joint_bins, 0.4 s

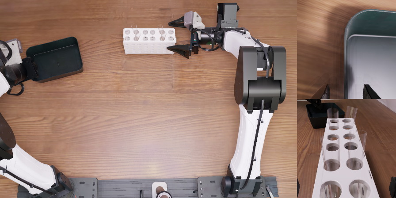R joints -1 139 89 -10 -79 -59, 478 -82 91, 10 98 -15, 100 -9 2, 84. L joints 26 110 58 -10 14 5, 396 395 33, 51 -1 -86, 26 -95 17, 31. Camera 44 -11 906, 26 1 -97, -1 -100 -1

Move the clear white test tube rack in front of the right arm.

128 130 132 118 128 121 115 129 122 127 124 129 129 84
